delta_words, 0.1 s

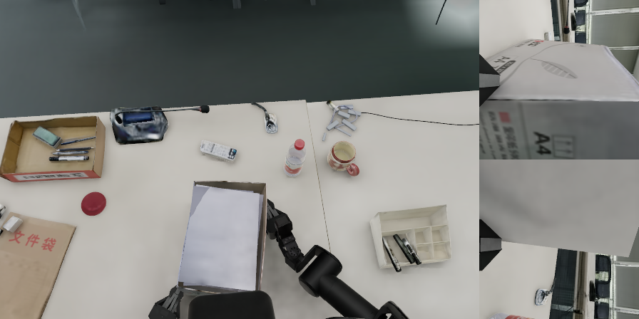R 65 1246 372, -40 23 89, 91 -2 41, 0. L -204 1262 102, 47 8 88, 88 -1 -47, 0. Camera 1325, -1 92 39, 100 2 0

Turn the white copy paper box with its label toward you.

R left 17 up 8 near 1 ccw 3 tipleft 1 L right 15 up 1 near 6 tipaway 1 cw 1
